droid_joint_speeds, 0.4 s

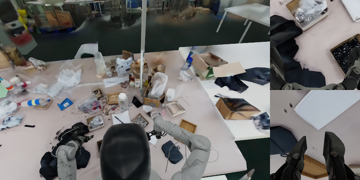R joints -7 -44 -6 -87 -38 -55 61, 435 -249 70, 1 -1 -100, 97 22 0, 32. L joints 88 -74 -112 -117 58 -26 -64, 453 350 190, 77 -20 -61, -27 -96 -2, 120. Camera -62 -44 1230, 68 -3 -73, -8 -100 -3

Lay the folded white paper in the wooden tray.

[0.70, -0.15, -1.10, 0.04, -1.01, -0.06, -1.55, 0.74, 0.00, 0.00, 0.00, 0.00, 0.00, 0.00, 0.00, 0.00]
